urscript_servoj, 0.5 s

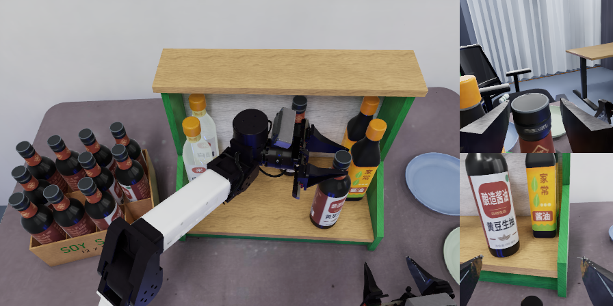R joints -2 1 2 -7 -13 5, 237 -269 153, 97 20 -12, 18 -98 -12, 88. L joints -37 129 113 20 64 5, 381 -172 305, -19 -98 3, -98 18 -11, 46. Camera -21 3 871, 60 5 -80, 2 -100 -5
servoj([-0.0416, 0.0167, 0.0347, -0.1225, -0.2305, 0.0821]) # right
rq_move(0) # right
servoj([-0.6474, 2.2586, 1.9649, 0.3545, 1.1182, 0.0858]) # left
rq_move(123) # left

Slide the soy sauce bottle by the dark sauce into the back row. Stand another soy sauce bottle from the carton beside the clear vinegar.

servoj([-0.4934, 1.8486, 1.2769, 0.5508, 0.9658, 0.0283]) # left
rq_move(120) # left
